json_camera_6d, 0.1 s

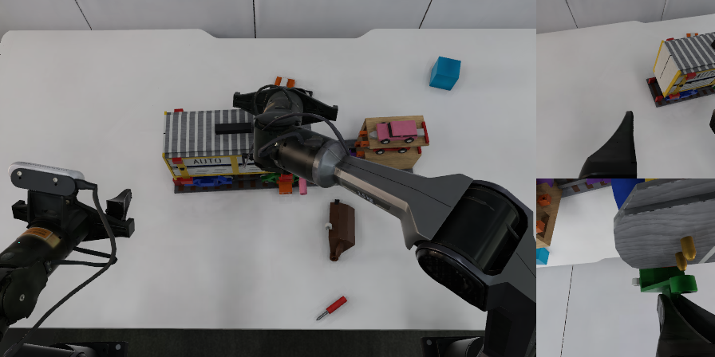R 35 -145 753, 12 -45 89, -99 -14 6, 7. L -255 23 653, 14 -45 88, 99 15 -8, 77. Camera 845, -1 -38 -92
{"right": {"position": [0.035, -0.145, 0.753], "rotation": [-0.100, 0.883, 0.459, -0.988, -0.144, 0.061], "gripper": 0.007}, "left": {"position": [-0.255, 0.023, 0.653], "rotation": [0.099, -0.879, -0.465, 0.985, 0.152, -0.077], "gripper": 0.077}}

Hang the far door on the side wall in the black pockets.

{"right": {"position": [0.036, -0.141, 0.751], "rotation": [-0.102, 0.882, 0.460, -0.987, -0.146, 0.060], "gripper": 0.000}, "left": {"position": [-0.255, 0.023, 0.653], "rotation": [0.099, -0.880, -0.465, 0.985, 0.153, -0.078], "gripper": 0.078}}
